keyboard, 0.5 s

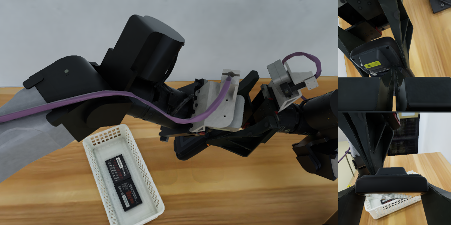R 93 436 262, -98 -22 -4, -6 8 99, 75. L 80 417 238, 84 54 2, -16 30 -94, 0. Camera 723, 3 84 54, 100 -3 0

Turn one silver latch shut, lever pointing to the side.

R> d1 x41 L> a2 f3 s4 i17 e11
